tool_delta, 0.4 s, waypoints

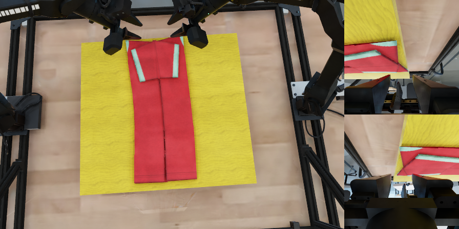R -2 679 406, -72 67 -17, 20 -4 -98, 38. L -103 677 399, 74 67 -5, 6 1 100, 38. Camera 812, -1 98 22, 100 1 0

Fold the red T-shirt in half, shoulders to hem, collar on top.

R501503508500500498499 L510495500500500500499
